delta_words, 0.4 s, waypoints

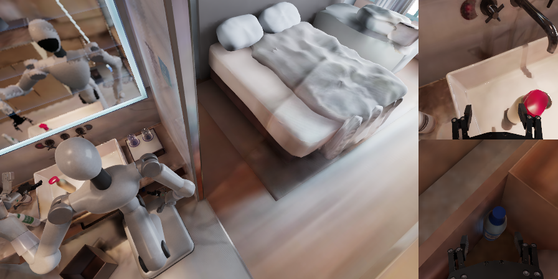R -484 1667 565, -79 50 36, -61 -71 -36, 70. L -1076 1175 453, -13 61 79, 99 1 16, 71. Camera 1730, 0 84 55, 100 0 0

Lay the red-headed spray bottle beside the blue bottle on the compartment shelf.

R right 5 down 1 near 1 tipaway 0 open 1 L left 4 down 10 near 9
